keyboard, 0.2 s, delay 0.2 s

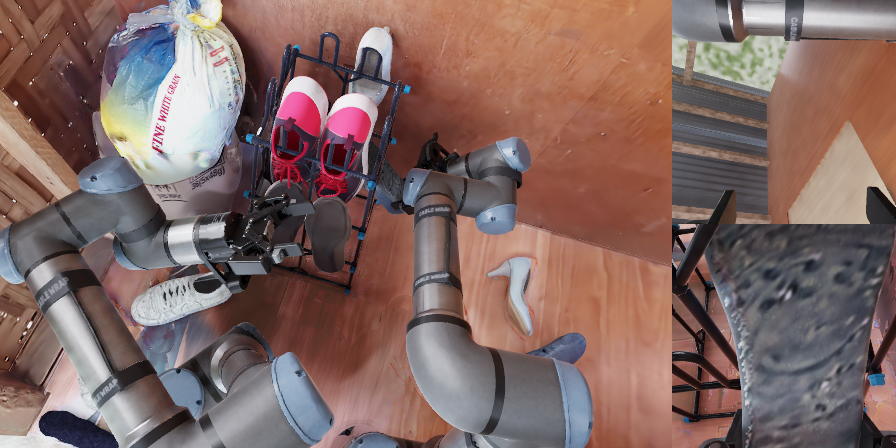R 259 988 535, -59 80 10, 32 11 94, 69. L 26 616 273, 91 -42 -2, 18 36 92, 87. Camera 1227, 10 91 41, 99 -11 0

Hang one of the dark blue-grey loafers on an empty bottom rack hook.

R> a1 f11 i1 j3 x40
